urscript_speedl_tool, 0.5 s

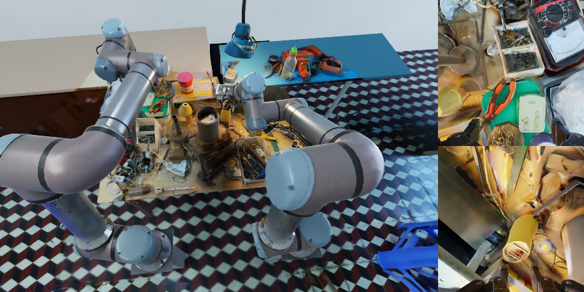R 47 806 715, -23 84 49, -64 25 -73, 31. L -336 737 730, 2 99 13, -98 0 18, 87. Camera 1006, -1 86 50, 100 1 0

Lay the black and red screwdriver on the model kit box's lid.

speedl(in_tool([0.053, 0.000, 0.004, -0.07, -0.04, -0.04]), a=5) # right
rq_move(165) # right
speedl(in_tool([0.000, 0.000, 0.000, 0.00, 0.00, 0.00]), a=5) # left
rq_move(0) # left
